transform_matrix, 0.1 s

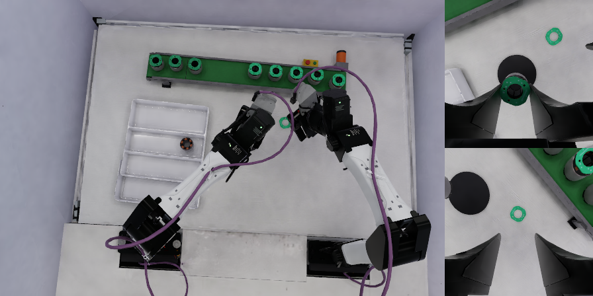R 404 -146 117, 45 45 -77, 70 -71 0, 56. L 371 3 117, 58 -25 -77, -41 -91 -1, 43. Camera 159 77 1064, 15 1 -99, 5 -100 0
right matrix: 0.551 0.700 0.453 0.404 0.538 -0.714 0.448 -0.146 0.637 -0.003 -0.771 0.117; gripper: 0.056
left matrix: 0.702 -0.408 0.584 0.371 -0.318 -0.913 -0.255 0.003 0.637 -0.007 -0.771 0.117; gripper: 0.043

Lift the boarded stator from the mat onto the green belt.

right matrix: 0.551 0.701 0.453 0.404 0.538 -0.713 0.449 -0.146 0.638 -0.003 -0.770 0.117
left matrix: 0.683 -0.407 0.606 0.374 -0.305 -0.913 -0.270 0.002 0.664 0.000 -0.748 0.131; gripper: 0.000
